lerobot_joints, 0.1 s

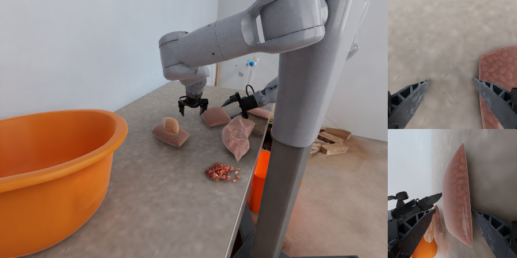R joints -82 -24 29 -103 138 -4 12, 374 -148 38, 68 58 -44, -34 -28 -90, 67. L joints 21 -72 12 -73 -104 37 29, 495 -33 20, 35 -24 -91, -58 -82 -1, 82. Camera -205 701 486, 60 -64 -47, -73 -68 0
{"right_j1.pos": -82.0, "right_j2.pos": -23.7, "right_j3.pos": 28.6, "right_j4.pos": -103.4, "right_j5.pos": 138.3, "right_j6.pos": -3.5, "right_j7.pos": 12.3, "right_grip.pos": 82, "left_j1.pos": 20.5, "left_j2.pos": -72.5, "left_j3.pos": 12.2, "left_j4.pos": -73.3, "left_j5.pos": -103.7, "left_j6.pos": 36.6, "left_j7.pos": 29.1, "left_grip.pos": 100}

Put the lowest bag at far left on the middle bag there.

{"right_j1.pos": -80.8, "right_j2.pos": -25.5, "right_j3.pos": 28.9, "right_j4.pos": -102.7, "right_j5.pos": 138.1, "right_j6.pos": -3.4, "right_j7.pos": 10.2, "right_grip.pos": 33, "left_j1.pos": 20.7, "left_j2.pos": -72.5, "left_j3.pos": 12.2, "left_j4.pos": -73.3, "left_j5.pos": -103.7, "left_j6.pos": 36.5, "left_j7.pos": 28.9, "left_grip.pos": 100}
